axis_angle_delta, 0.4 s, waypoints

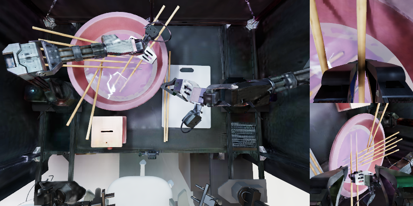R -21 -58 312, 18 73 -65, 17 63 76, 51. L 200 31 107, 28 -23 -93, -64 -77 0, 4. Camera -123 -1 862, 9 -2 -100, 0 -100 2

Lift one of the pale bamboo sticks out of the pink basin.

right rotation: -0.95 -0.11 0.28 0.1; gripper: 5.0
left position: -9.9 5.5 11.2; rotation: 0.44 0.89 -0.14 26.7; gripper: 0.0
